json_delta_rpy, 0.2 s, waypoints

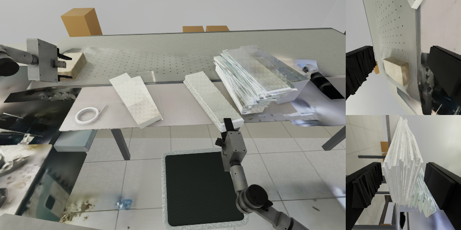R 593 -143 18, 99 11 0, 0 1 100, 60. L 716 571 177, 77 1 -64, -64 -3 -77, 72. Base. Head 8 46. Camera 125 8 550, 69 11 -72, 14 -99 -2

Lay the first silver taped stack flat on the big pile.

{"right": {"position": {"x": 3.5, "y": 0.5, "z": 0.1}, "rotation": {"roll": 0.1, "pitch": 0.0, "yaw": -0.1}}, "left": {"position": {"x": 0.0, "y": -0.3, "z": -0.3}, "rotation": {"roll": -0.1, "pitch": -0.1, "yaw": -0.1}}, "base": {"forward": -0.2, "left": -0.2, "turn_left": 0.0}, "head": {"pan": 0.0, "tilt": -0.1}}
